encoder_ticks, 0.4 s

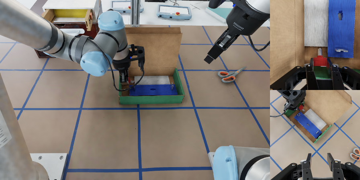R joints 86 -125 127 -106 -81 -50, 322 -220 272, 22 14 -97, 73 -68 7, 42. L joints -110 -107 -123 -27 87 68, 446 49 38, 17 -13 -98, -99 -2 -17, 36. Camera -78 32 577, 65 -3 -76, -2 -100 2
3030,629,3499,838,1122,1480,42,794,829,645,1739,3036,2821,36

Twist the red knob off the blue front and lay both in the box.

3030,629,3499,838,1122,1480,42,795,826,643,1745,3032,2824,46
